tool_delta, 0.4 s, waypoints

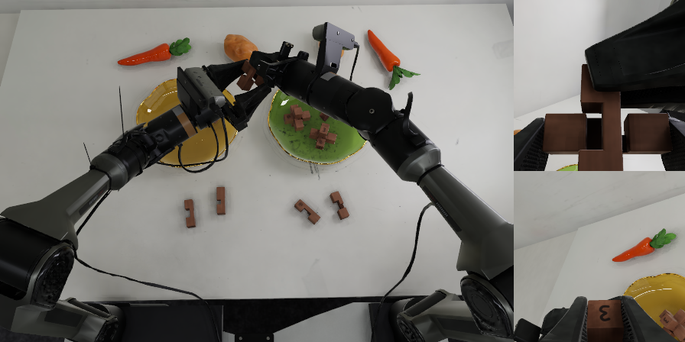R 8 525 406, -67 34 66, 66 67 33, 18. L -6 556 393, 83 -5 56, 55 -18 -82, 61. Camera 850, 0 93 37, 100 0 0

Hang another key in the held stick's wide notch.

R501519507497501499485 L499499499500500500489
